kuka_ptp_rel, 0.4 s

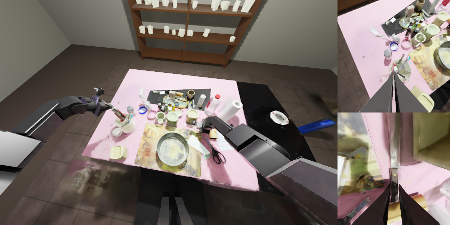R joints -24 17 39 -38 18 37 30, 504 -248 17, 15 -5 -99, 94 -31 16, 19. L joints 16 -51 -24 72 45 -39 -37, 547 376 270, 44 -39 -80, -64 -77 2, 2. Torso joints 0. Base. Camera 219 24 776, 50 0 -87, 0 -100 0

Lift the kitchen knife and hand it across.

R: PTP_REL {A1 1.02, A2 -0.09, A3 -0.83, A4 -3.21, A5 -1.04, A6 0.88, A7 4.54}
R: GRIP(0.0)
L: PTP_REL {A1 0.09, A2 3.06, A3 -1.93, A4 -6.82, A5 -5.74, A6 -1.53, A7 6.60}
L: GRIP(0.0)
